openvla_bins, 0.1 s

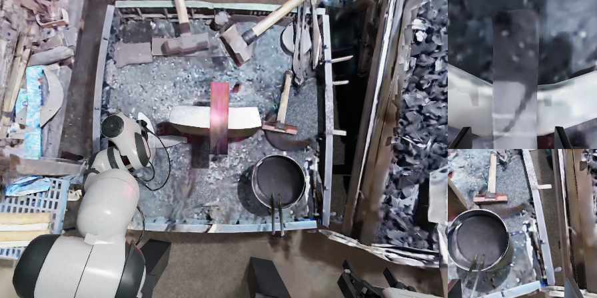R 318 262 592, 7 -41 91, 98 20 1, 90. L -324 -34 1108, -1 9 100, -2 -100 9, 76. Camera 1160, 0 -8 -100

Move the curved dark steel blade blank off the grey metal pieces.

128 128 128 128 128 128 255 128 129 130 128 128 128 217
